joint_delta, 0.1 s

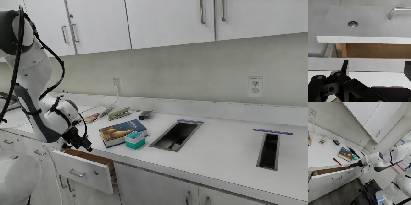R joints 17 6 10 -145 -66 165 88, 453 248 27, 43 -2 -90, 2 100 -1, 88. Camera -144 -560 506, 81 51 -28, 50 -86 -11

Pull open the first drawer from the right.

R505593478568414512571500
